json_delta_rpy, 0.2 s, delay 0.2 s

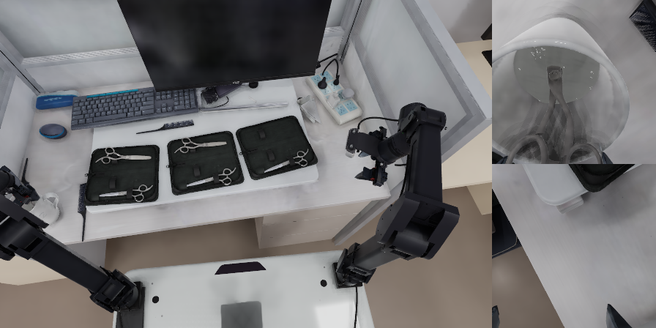R 264 -367 170, 12 32 -94, 92 -39 -1, 69. L 286 571 138, 12 -6 -99, 62 78 2, 57. Camera -82 -22 917, 46 -3 -89, -9 -100 -1

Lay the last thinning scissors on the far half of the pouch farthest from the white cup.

{"left": {"position": {"x": 2.0, "y": -1.4, "z": 3.9}, "rotation": {"roll": -0.1, "pitch": 0.2, "yaw": -0.5}, "grip": 0.17}}
